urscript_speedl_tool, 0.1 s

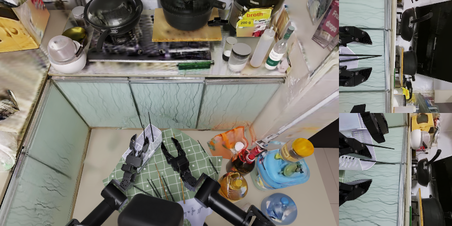R -17 1068 418, -44 9 89, 90 -1 45, 22. L -157 1058 442, 23 -17 96, 97 -2 -24, 23. Camera 1312, 0 87 48, 100 1 0

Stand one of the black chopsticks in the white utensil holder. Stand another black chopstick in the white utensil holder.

speedl(in_tool([0.000, 0.000, 0.000, 0.00, 0.00, 0.00]), a=5) # right
rq_move(181) # right
speedl(in_tool([0.052, 0.004, -0.162, 0.01, -0.25, -0.03]), a=5) # left
rq_move(180) # left
